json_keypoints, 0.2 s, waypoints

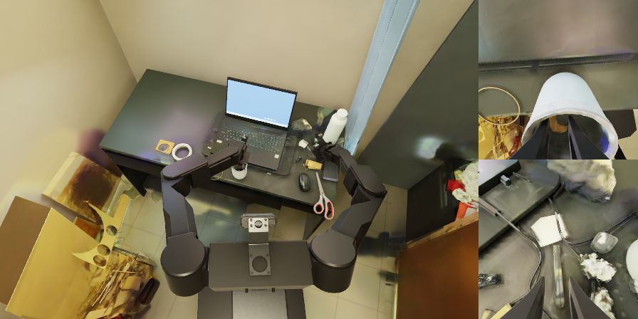R 613 -342 40, 58 30 -76, 46 -89 0, 24. L 517 51 92, 4 -1 -100, -37 -93 -1, 18. Camera -118 44 1298, 48 0 -88, -2 -100 -1
{"right": {"points": [544.3, -378.6, 131.0, 603.2, -323.0, 39.7, 623.5, -361.9, 39.7]}, "left": {"points": [512.5, 51.9, 211.8, 510.3, 33.6, 91.8, 524.2, 68.7, 92.1]}}

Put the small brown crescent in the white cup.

{"right": {"points": [544.4, -378.5, 131.1, 603.0, -322.4, 39.8, 623.9, -362.4, 39.8]}, "left": {"points": [508.8, 48.2, 197.1, 505.5, 30.7, 77.2, 518.3, 62.5, 77.1]}}
